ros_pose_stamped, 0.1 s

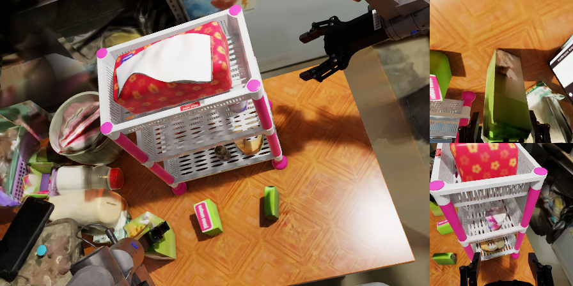R 565 -111 292, 20 83 -52, 97 -24 -1, 70. L 368 290 108, 40 12 -91, -30 95 -1, 69. Camera 164 -37 899, 42 17 -89, -16 -95 -25
right_pose: {position: {x: 0.5653, y: -0.1108, z: 0.2916}, orientation: {x: -0.688, y: -0.533, z: -0.384, w: 0.307}}
right_gripper: {position: 0.0696}
left_pose: {position: {x: 0.3676, y: 0.2898, z: 0.1082}, orientation: {x: -0.149, y: 0.965, z: 0.030, w: 0.214}}
left_gripper: {position: 0.0694}

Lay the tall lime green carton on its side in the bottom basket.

right_pose: {position: {x: 0.5653, y: -0.1107, z: 0.2915}, orientation: {x: -0.688, y: -0.533, z: -0.384, w: 0.307}}
right_gripper: {position: 0.0702}
left_pose: {position: {x: 0.3692, y: 0.2924, z: 0.1062}, orientation: {x: -0.149, y: 0.965, z: 0.033, w: 0.214}}
left_gripper: {position: 0.0702}
